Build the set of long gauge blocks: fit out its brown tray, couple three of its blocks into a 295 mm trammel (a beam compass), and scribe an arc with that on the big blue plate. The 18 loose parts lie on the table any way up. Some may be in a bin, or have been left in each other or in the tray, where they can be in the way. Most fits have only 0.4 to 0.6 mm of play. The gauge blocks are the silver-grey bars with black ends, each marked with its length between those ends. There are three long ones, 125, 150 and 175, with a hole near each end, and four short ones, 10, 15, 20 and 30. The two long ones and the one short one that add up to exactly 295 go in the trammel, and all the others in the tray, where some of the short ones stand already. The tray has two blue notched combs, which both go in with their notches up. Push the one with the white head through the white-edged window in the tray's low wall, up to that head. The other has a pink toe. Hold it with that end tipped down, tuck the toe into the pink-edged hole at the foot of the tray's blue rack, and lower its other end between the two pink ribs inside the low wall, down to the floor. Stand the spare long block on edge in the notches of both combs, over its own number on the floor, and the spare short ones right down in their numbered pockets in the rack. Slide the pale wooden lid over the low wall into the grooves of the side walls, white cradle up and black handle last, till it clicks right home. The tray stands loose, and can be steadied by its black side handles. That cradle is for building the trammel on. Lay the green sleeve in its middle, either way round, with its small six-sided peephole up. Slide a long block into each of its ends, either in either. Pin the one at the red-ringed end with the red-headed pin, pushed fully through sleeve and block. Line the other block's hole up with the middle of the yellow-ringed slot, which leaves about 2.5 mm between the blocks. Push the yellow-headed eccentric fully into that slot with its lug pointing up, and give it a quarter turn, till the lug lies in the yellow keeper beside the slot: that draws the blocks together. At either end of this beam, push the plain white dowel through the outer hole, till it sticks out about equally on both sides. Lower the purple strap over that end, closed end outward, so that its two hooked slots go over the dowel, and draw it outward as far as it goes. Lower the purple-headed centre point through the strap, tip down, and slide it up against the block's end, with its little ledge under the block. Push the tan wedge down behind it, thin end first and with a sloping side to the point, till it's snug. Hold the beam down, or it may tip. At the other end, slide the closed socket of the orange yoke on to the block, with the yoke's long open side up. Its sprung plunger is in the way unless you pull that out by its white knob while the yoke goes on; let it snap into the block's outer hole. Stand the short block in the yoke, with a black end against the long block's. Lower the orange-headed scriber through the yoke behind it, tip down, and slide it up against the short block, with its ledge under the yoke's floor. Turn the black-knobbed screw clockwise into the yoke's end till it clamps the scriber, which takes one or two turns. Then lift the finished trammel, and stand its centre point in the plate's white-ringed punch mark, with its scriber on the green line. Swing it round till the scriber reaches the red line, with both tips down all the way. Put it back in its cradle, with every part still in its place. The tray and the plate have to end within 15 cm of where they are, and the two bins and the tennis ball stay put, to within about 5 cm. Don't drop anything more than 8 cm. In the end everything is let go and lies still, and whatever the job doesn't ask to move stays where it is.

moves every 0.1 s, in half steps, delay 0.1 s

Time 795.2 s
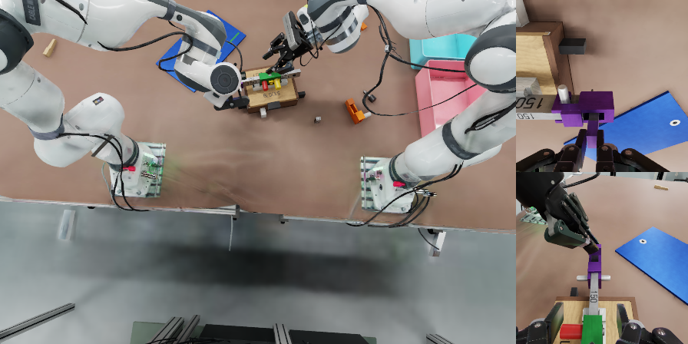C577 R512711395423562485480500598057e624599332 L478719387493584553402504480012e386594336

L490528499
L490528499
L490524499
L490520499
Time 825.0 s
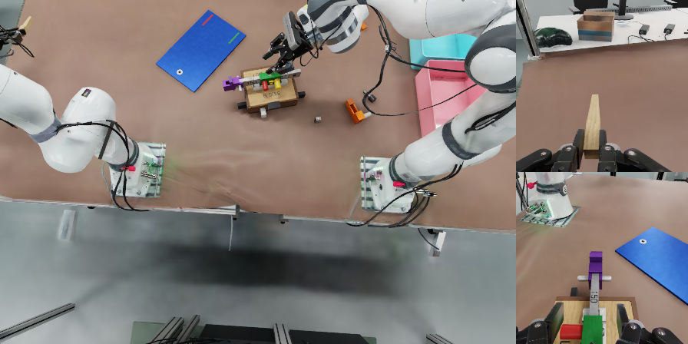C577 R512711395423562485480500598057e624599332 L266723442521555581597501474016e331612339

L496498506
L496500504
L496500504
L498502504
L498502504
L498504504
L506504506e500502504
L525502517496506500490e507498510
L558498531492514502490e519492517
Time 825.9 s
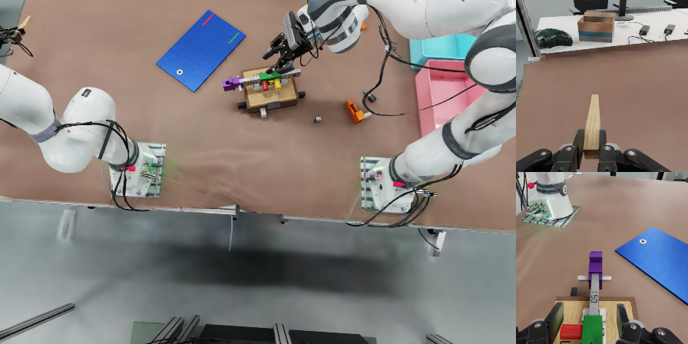C577 R512711395423562485480500598057e624599332 L266722443521555581597501474016e331612339

L595494548488526505490e534484526
L634488562487534509490e550476533
L670482566483544511490e568468536
L704476562479550515490e586458533
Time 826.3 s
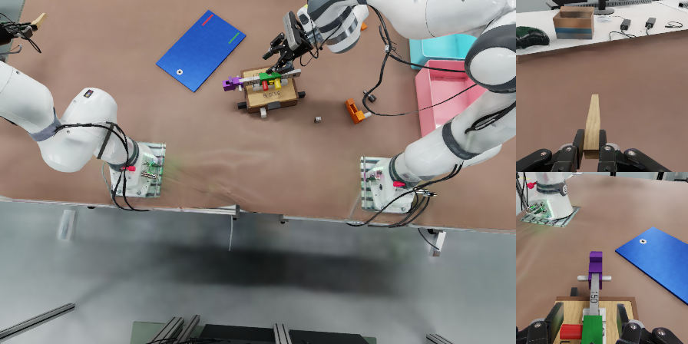C577 R512711395423562485480500598057e624599332 L279723450531559575592501461016e334612343

L733474548477558519490e604450528
L756472531475564526490e619444517
L773472508474568530490e631440506
L782470485474572536490e636438492
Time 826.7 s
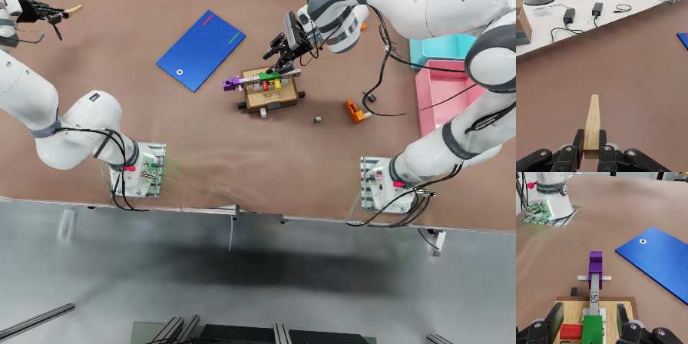C577 R512711395423562485480500598057e624599332 L314721463547570555575502434016e345608350

L697476470484550527490e605450480
L698474454486552529490e604452468
L698478434486560535490e606454456
L729476416485572543490e613452443
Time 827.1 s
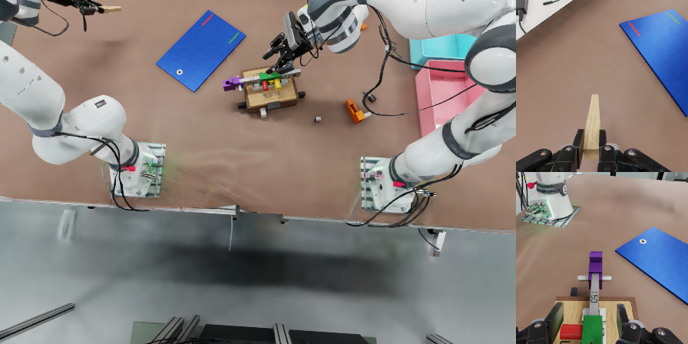C577 R512711395423562485480500598057e624599332 L350719464550581531549502413016e360602351

L757468405489580549490e618452425
L685468419494556536490e588462431
L673466406500558538490e577462415
L654466389504562542490e564466402
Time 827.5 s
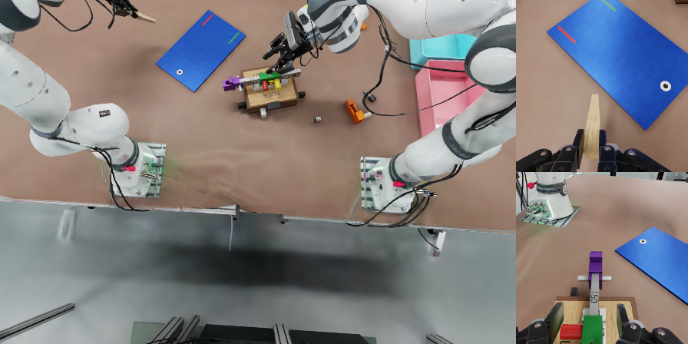C577 R512711395423562485480500598057e624599332 L387716456539592507513502401016e375598346

L667466372507574548490e559468388
L686458359513578549490e549470375
L681452349519580549490e532474366
L663448346523580545490e510478361
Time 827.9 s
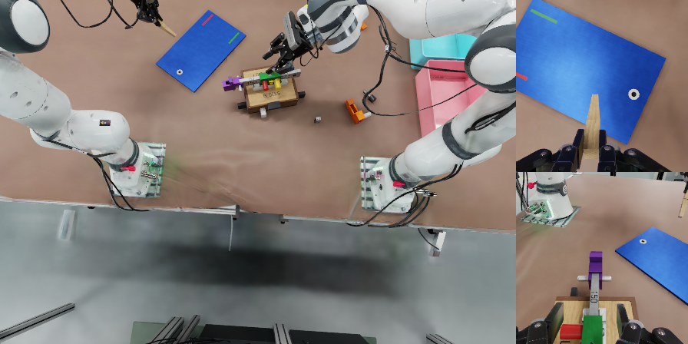C577 R512711395423562485480500598057e624599332 L414712441516599498475502403016e384594336

L641448345528578540490e486484365
L619448351530576536490e464490374
L602450358534572532490e447494385
L592450362534570526490e434498398
